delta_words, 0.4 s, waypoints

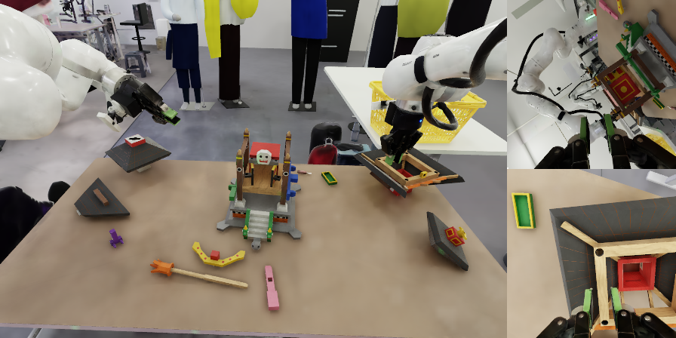R 434 452 709, 0 100 -1, 94 0 35, 25. L -203 310 672, 82 23 -52, 4 89 46, 23. Camera 577, 1 57 82, 100 -2 0

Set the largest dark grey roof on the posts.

R right 1 down 32 away 1 tipaway 0 open 1 L right 0 open 1
